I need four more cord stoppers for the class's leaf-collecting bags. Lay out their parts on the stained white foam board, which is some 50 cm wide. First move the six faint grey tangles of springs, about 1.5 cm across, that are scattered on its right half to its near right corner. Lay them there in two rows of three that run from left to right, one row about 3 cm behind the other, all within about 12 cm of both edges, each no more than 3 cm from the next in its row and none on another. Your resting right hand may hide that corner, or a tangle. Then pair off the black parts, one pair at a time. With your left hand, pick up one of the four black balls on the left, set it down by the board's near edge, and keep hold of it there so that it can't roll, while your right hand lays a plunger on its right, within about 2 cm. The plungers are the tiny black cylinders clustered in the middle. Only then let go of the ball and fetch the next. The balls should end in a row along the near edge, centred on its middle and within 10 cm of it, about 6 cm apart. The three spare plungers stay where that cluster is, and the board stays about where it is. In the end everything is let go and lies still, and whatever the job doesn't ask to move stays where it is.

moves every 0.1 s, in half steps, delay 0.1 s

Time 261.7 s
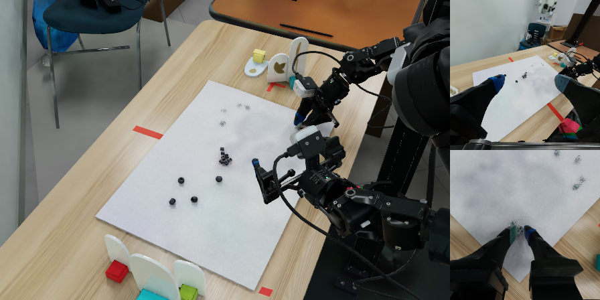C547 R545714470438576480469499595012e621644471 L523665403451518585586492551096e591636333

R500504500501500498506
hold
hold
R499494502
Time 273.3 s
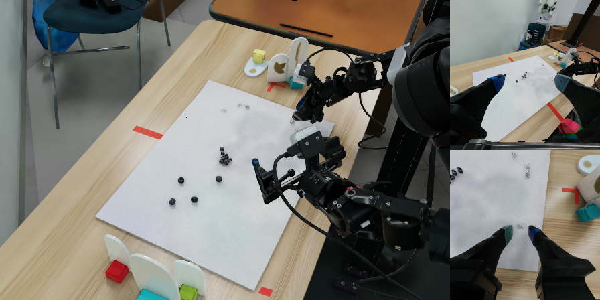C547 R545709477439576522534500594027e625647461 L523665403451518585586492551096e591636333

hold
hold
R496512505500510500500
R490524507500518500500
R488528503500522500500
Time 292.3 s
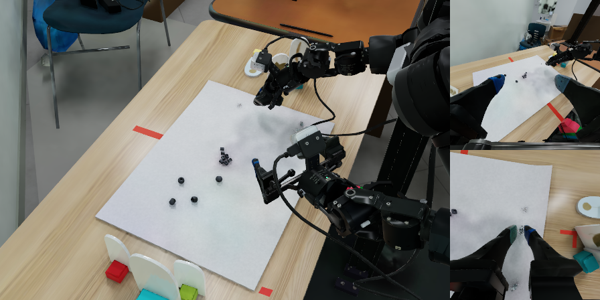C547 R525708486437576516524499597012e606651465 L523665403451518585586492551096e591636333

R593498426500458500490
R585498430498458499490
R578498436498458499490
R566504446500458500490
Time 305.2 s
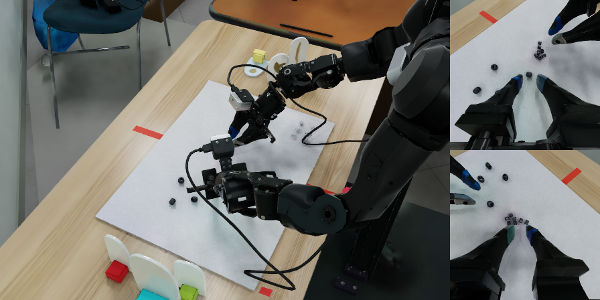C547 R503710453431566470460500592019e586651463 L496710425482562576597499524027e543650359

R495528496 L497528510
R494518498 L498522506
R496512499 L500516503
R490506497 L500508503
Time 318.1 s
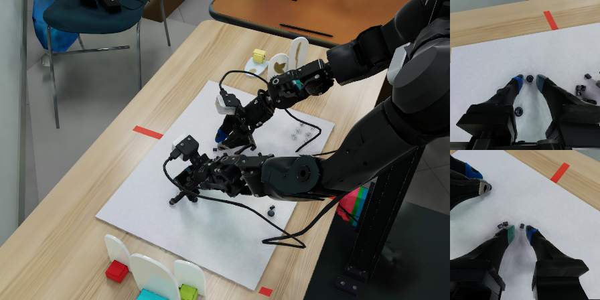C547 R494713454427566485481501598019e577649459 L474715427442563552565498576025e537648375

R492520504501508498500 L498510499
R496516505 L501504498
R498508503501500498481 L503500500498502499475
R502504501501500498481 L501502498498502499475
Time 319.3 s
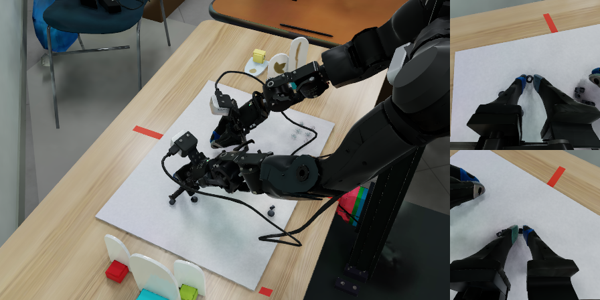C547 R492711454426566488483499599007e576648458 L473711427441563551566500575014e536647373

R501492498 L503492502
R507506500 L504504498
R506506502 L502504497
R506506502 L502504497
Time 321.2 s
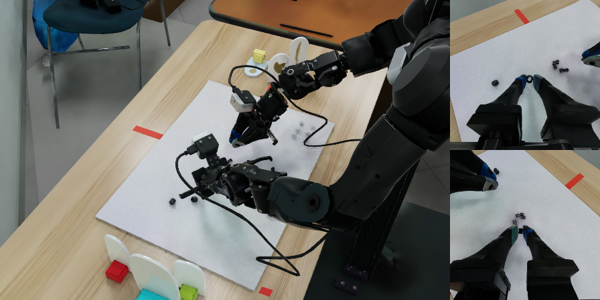C547 R506706448432566467455499589007e589649468 L488708423462562568587499549014e538646356

R609492448498450499494 L622500472498556499490
R611492452501450498494 L622502472498556499490
R602498448501452498494 L610500474498556499490
R593502444500456497494 L603502473498556499490
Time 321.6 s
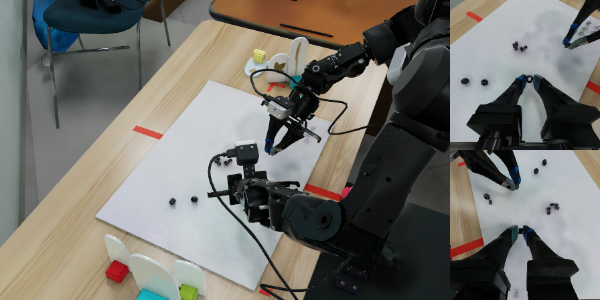C547 R528705438450566444424498565007e600646475 L514708418495562578600500506014e540642345

R552514441497470498494 L584508482498554499490
R517524446498484499494 L573518488498554499490
R496524460 L544524500500538500490
R493518473e475504494 L527532507498522499490
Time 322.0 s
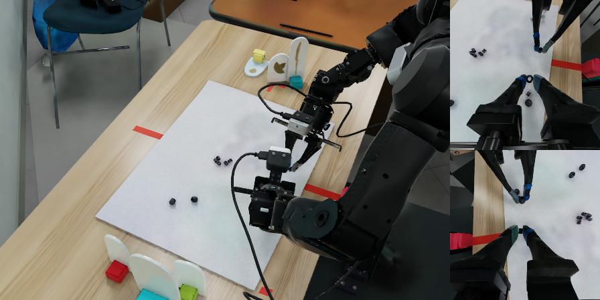C547 R535707428460566437415500553007e601646475 L527710416521562576596500474014e539640344

R497512490e479496505 L516528509498510499490
R498504499 L506522505
L503512500
L502504497
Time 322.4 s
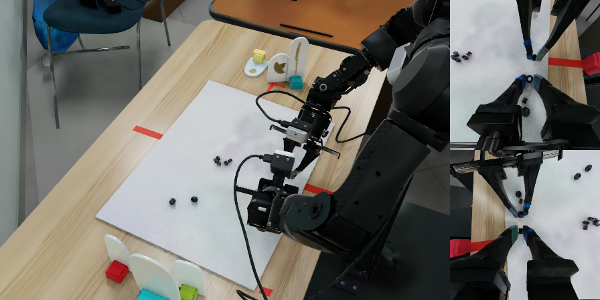C547 R534709426460566437415499553007e598646475 L530714418526562574594499467014e538643348

hold
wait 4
R496508492500500500508 L501506498499500502508
R492516484 L500510500
R491518479 L501512498
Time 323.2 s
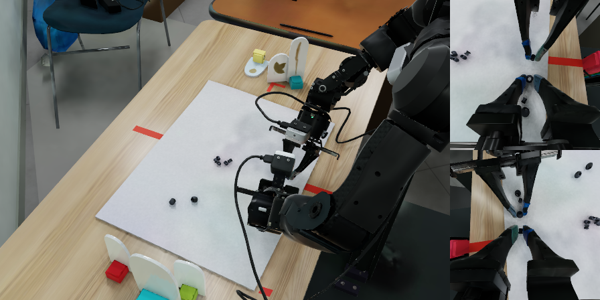C547 R533711424460566437415500553007e597647474 L530715418526562574594500467014e538643349

R490520483 L503510500
R491518489 L503506500
R494518491 L502504501
R497512490
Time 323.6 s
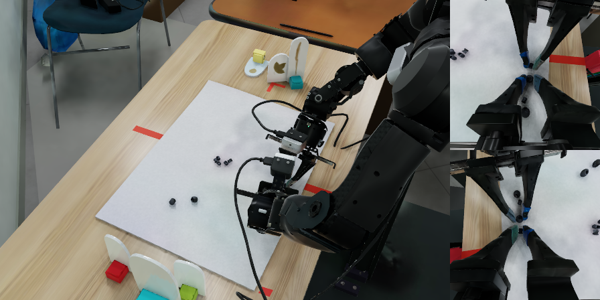C547 R531715423460567438416500554007e594648471 L530716418526562574594500467014e538643350

R499508487
R502504487497498500514
R502502487498498499512 L503502502
R503500485498498499506
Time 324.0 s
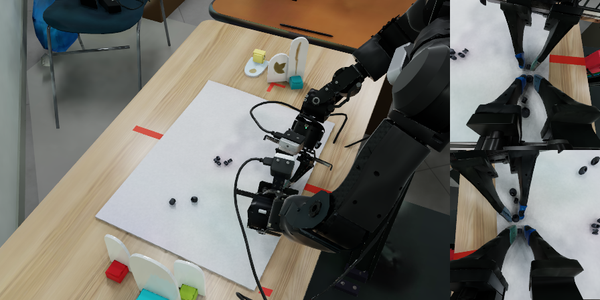C547 R530715424458566438416498555018e593649470 L530716418526562574594500467014e538644350

R507500483
R507500483
R507500483
R508498486
R509494487
R513488492 L500500503
R515484496 L500498503
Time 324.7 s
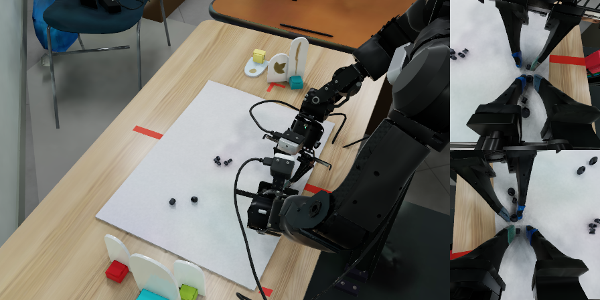C547 R530715424458567439416498555018e593648470 L530716418526562574594499467014e538644350

R512482497 L500498500498500499514
R512486501 L500500497498500499512
R509488501 L498500496498500499506
R509494504 L500496497
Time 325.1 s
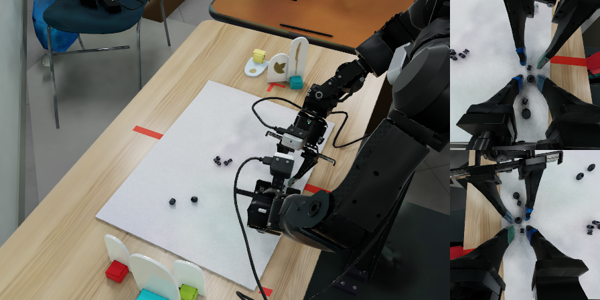C547 R532712424459566437415499553018e595647472 L530716418526562574595500467025e538644350

R507498500 L500490497
R506500499 L499486494
R506502499 L497490493
R506502499 L496496495
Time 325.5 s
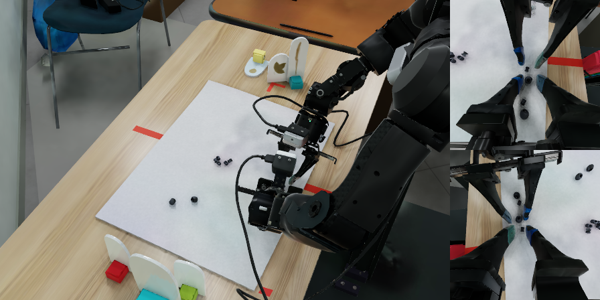C547 R532711424459566437415499553018e596647473 L531715418527563573594499466025e538643349

R503502500 L498498496
R504502501 L498498496
L496498495
L496498495
L496500495
L498500496
L498498496
L498498496
L495498496
L496498495
L498498496
R501486513500502500500 L491482489500494500500
R500472524500506500500 L482466480500490500500
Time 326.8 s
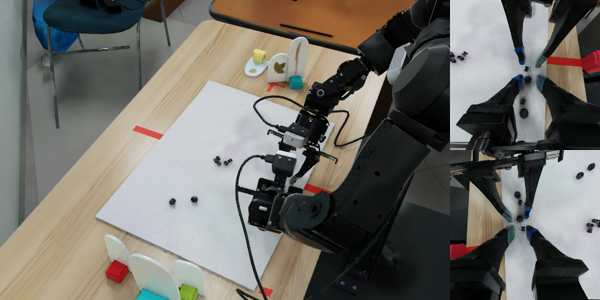C547 R533711424460566437415500553018e596647473 L530714418527563573594499466025e538642348

R470470545502514501500 L453460473500478500500
R445474556499522502500 L428464473500466500500
R423482565500524503500 L403476477502458501500
R408488572503526502500 L391486480500458500500
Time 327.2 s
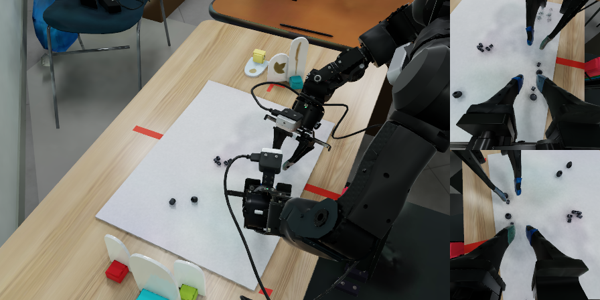C547 R525706436452566443423501564018e595645475 L518707413511562578599499487025e538639343

R412492560502526501500 L384494480497456500500
R421494551500524503500 L381490483500456503500
R437506539500524500500e458496490 L396492487500458503500
R447510526500524500500e463498486 L406496486499456502500
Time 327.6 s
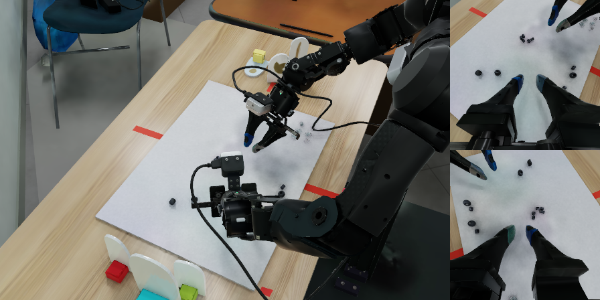C547 R512706446443566451435500576018e589645474 L499707410490563577599499514025e537639344

R465514507502516501500 L426502496500456500500
R479516495500512500500 L441508499502456501500
R491510496 L468512504503470500500
R495502496 L486516505501482498500
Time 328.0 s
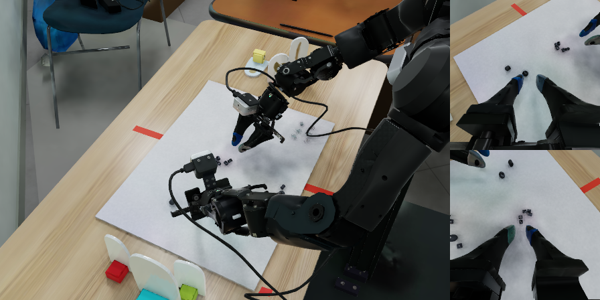C547 R506709448438567458444500583018e584645471 L485707410467562571591500542025e537642348

L496512499498490499500
R497498498 L497502498
R497498498 L496498495
R497496498 L495498494
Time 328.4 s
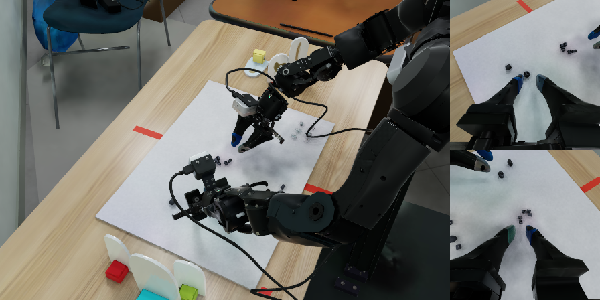C547 R506709448438567458444500583018e583646470 L485709411464563569588500547025e537643351

R497498498 L496498495
R495498496 L496498495
R496498499 L496498495
R497498498 L496498495
R497498498 L496498495
R497498498 L496498495
R496498499 L497498498
R496496499
R497498498
R497498498
R490510493 L492510504
R483522485 L487524508
R485526484 L489528512
R484522491 L491524509
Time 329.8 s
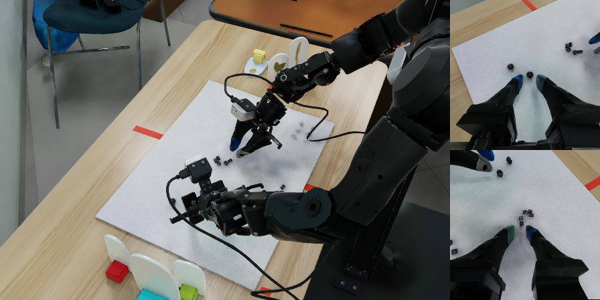C547 R504712446438566458445501584018e581646468 L483712411462562568587499549025e537644354

R490518497 L496520505
R494514498 L498514503
R492506497 L499508502
R490500493
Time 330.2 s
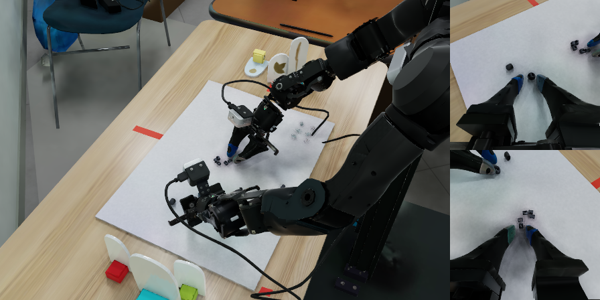C547 R503715445437566458445501584018e577647464 L482715412462563568587499550025e536645359

R495500494503498500482 L500500500500502500475
R497500493502498501482 L502500501500504500475
R499500494502498501494 L500500503500502500487
R499500494500498500494 L500500503499502502487
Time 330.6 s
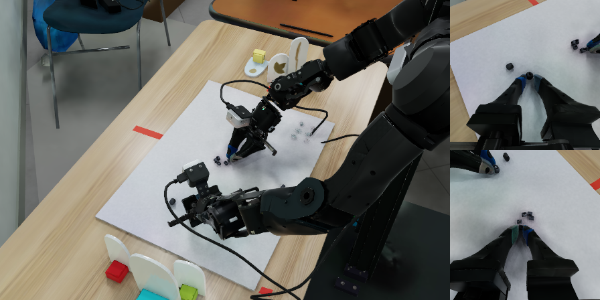C547 R502715445437566459446500584007e577646464 L482716412463563568587498549014e536645359

R498498496500498500494 L502500504499502502487
R498490496 L503492502
R498482496 L502484501
R495466496 L500468500
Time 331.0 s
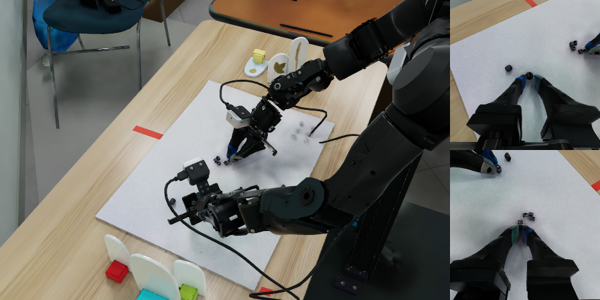C547 R502714445438566458444500583007e577646464 L482714413463563569588499548014e536645358

R497458498 L501462498
R496470495 L500474500
R496488495 L500490503
hold
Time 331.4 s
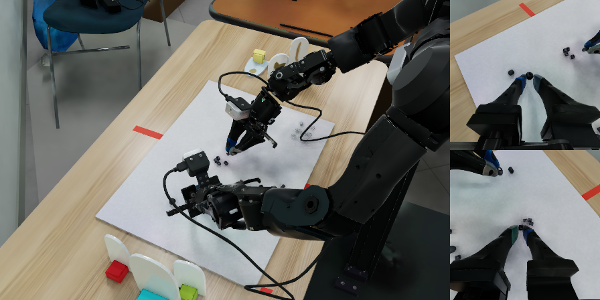C547 R502708444438566458444500583007e580646468 L482709413463562569588500547014e536643353

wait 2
R523496499500492500494 L524500505500512500490
R546494501500482500494 L545500510500522500490
R583494505501476498494 L574500517500532500490
R603490501500472500494 L597500523498540499490
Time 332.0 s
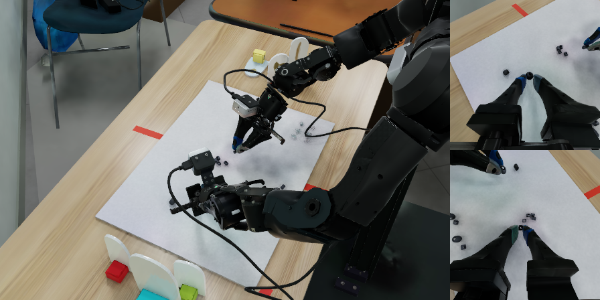C547 R510707446442566453437500578007e587644473 L488708415471562573593500537014e537643351

R617490498500470500494 L612500526500542497490
R618488497500470500494 L616498527500540500490
R613490493500470500494 L619498527500540500490
R609492490498470499494 L617498525501540498490
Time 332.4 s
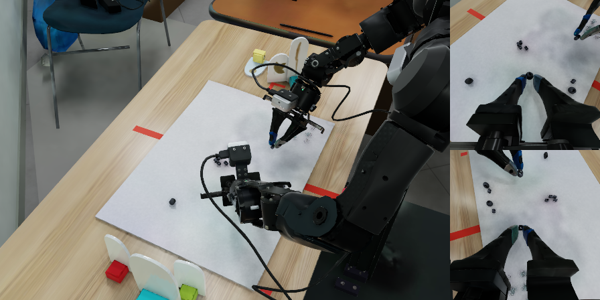C547 R532705447452566443422498563007e600640481 L511708420493563578600499509014e539642347

R567508472498478499494 L604498523501540498490
R528522458498486499494 L596500520500540500490
R500520456497492500494 L580506523500540500490
R491516471 L567514524501540498490
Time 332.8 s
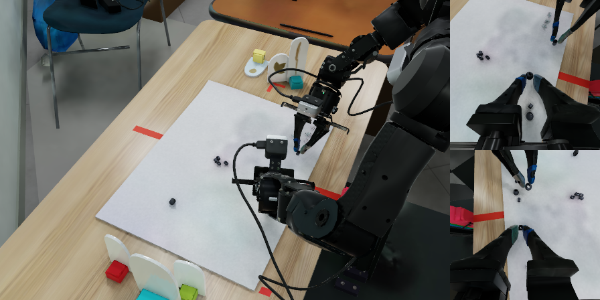C547 R541707441459566437416500554007e604638483 L527709423512563577599499485014e540643346

R493510490 L541520525503528500490
R498504496 L520530517499516502490
L511526513499508502490
L506518509
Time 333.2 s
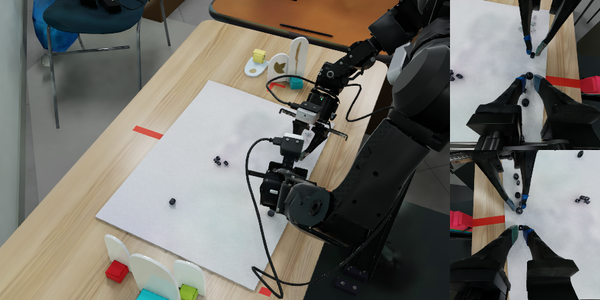C547 R540709439460566436415500553007e602640481 L536713429526562574595499468014e539645352

L502510504
L502504501
hold
hold
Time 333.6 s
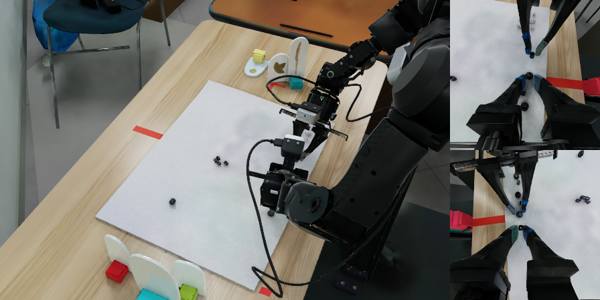C547 R540709439460566436415500553007e602640481 L536715429526562574595499468014e539646354

hold
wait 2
R496508492500500500508 L500504500500500500508
R495516484 L500510500
R494518481 L500510500
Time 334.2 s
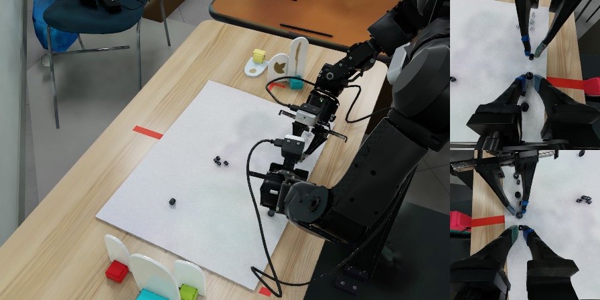C547 R540710438460566436415500553007e602641481 L536715429527562574594499467014e539646354

R495518486 L500508500
R496518492 L500506500
R497516493 L500506500
R498514496 L501504498
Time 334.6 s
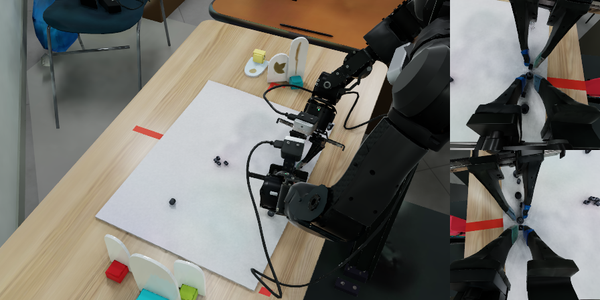C547 R539714435460566437415500553007e599643478 L536716430527561575594498467014e540647355

R500510497 L500504497e510506500
R500504500500500500514 L500504497e511506498
R500500500500500500512 L500504497
R500500500500500500506 L502504497
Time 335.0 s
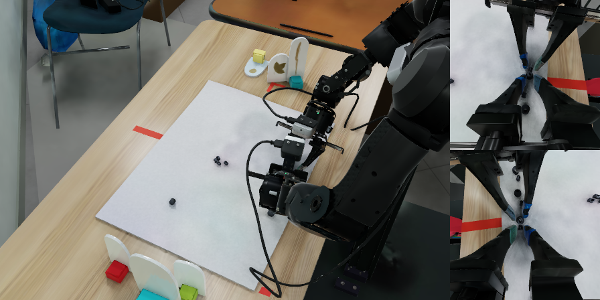C547 R538715435459566437416499553015e599644477 L536716430527561574594499466014e540647355

L502504497
L502504497
L501504496
R501496498 L501504496
R503492500 L501504496
R506486505 L502504497
R507482507 L502502497
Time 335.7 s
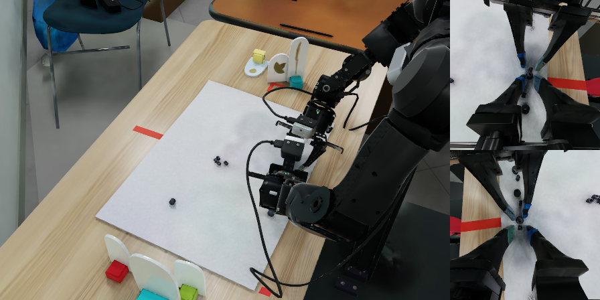C547 R539715435460567437415499553018e599644477 L536716430527561574594499467014e540647355

R507484510 L501502498497500500514
R506486512 L500500497498500499512
R505490511 L500496500501500498506
R504492508 L500494500
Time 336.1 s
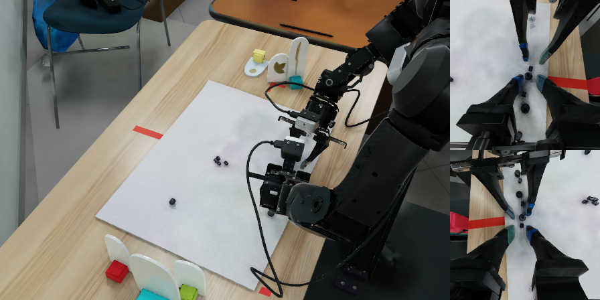C547 R540712436460566437415499552018e601642479 L536716429526563573594499467025e540647355

R502496504 L500490500
R500498503 L498486499
L498488499
L499492502
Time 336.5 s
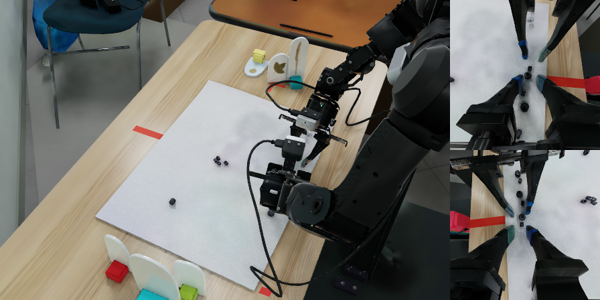C547 R540711437460566437415499552018e601641480 L536715429527563573594500466025e540647354

L499496502
L499496502
L499496502
L499496502
L499496502
L499496502
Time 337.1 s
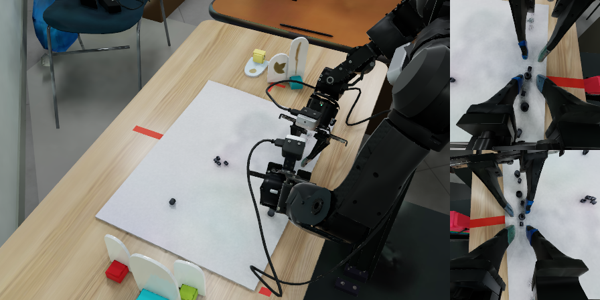C547 R540711437460566437415499553018e601641480 L536715429527563573594500466025e540647354

hold
hold
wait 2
R497484510500506500500 L493482490500496500500
R495470521500512500500 L484464481500494500500
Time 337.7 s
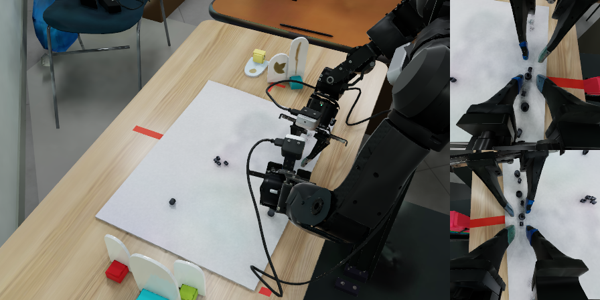C547 R540711437460566437416499553018e601641480 L536714429526563573594499467025e540646353

R455470524500530500500 L448462473500476503500
R420478519499544502500 L421466470502460501500
R394482507499548504500 L398480463499448502500
R390488505499548502500 L387492465499446502500
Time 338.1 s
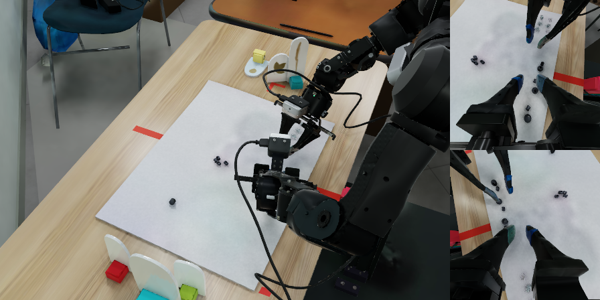C547 R528706443444567451434500575018e601642479 L522707422507562578600499493025e541643346

R397494507499550502500 L385496468499446502500
R403496511500550503500 L381500466499444502500
R424504507500550503500 L381498466499442502500
R438508504500550503500 L383500465497442500500
